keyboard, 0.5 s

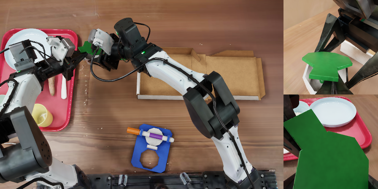R -167 776 383, -86 48 19, 21 -1 98, 63. L -195 743 360, 76 35 55, 61 -7 -79, 0. Camera 905, -1 96 29, 100 1 0

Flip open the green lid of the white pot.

R> a2 f2 s3 e1 x12 L> a35 f1 s28 e1
